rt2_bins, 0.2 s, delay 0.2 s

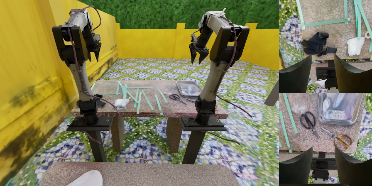R 277 -332 286, 43 3 -90, 2 -100 -2, 45. L 284 343 298, 47 -2 -88, -6 -100 -1, 46. Camera -501 42 469, 88 0 -48, 0 -100 0

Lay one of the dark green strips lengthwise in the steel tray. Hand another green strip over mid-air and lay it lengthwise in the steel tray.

0 122 159 97 128 133 128 132 147 102 103 131 133 85 133
